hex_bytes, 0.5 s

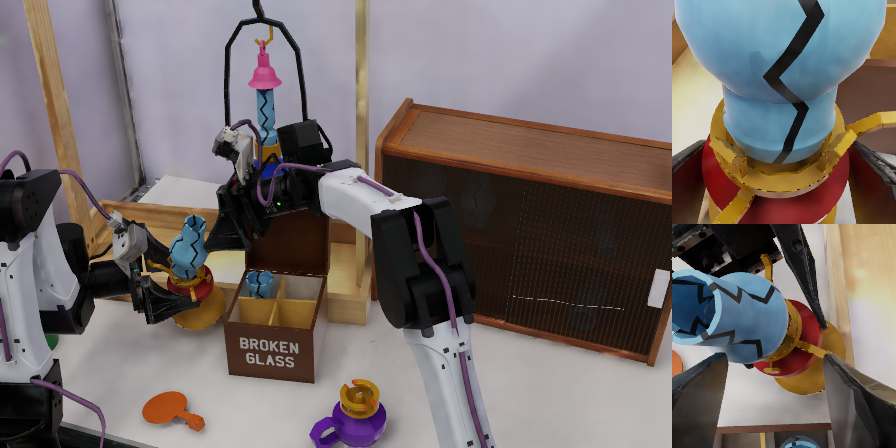R -185 668 982, -93 34 16, 18 5 98, 56. L -239 768 987, 97 1 24, 23 26 -94, 74. Camera 884, 0 55 83, 100 0 0

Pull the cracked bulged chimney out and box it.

83B7FF82C8A088F7945A07FF7FD8028097FD7F6798
